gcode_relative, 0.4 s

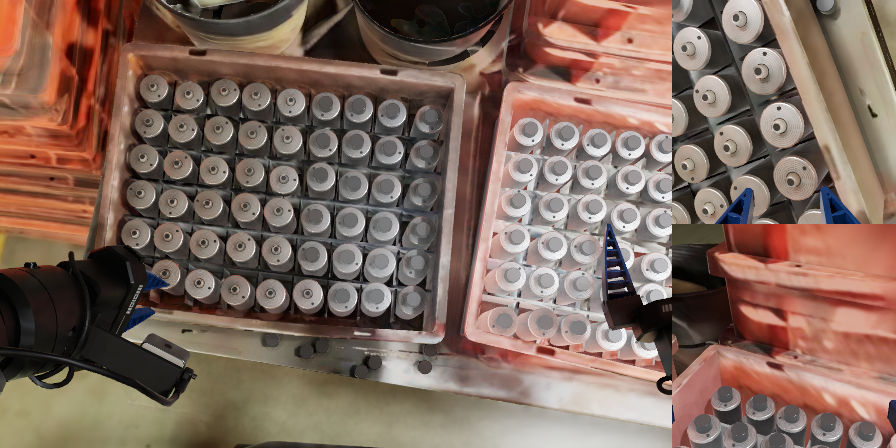R 339 -318 229, 93 25 -27, 27 -96 2, 101. L 242 182 170, 20 -37 -91, -85 39 -35, 29. Camera 180 -12 1020, 17 1 -98, 7 -100 0

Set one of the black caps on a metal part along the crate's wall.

T2 G91 G1 X-11.9 Y-18.1 Z-7.0 A6.4 B0.4 C-11.4 S29.3
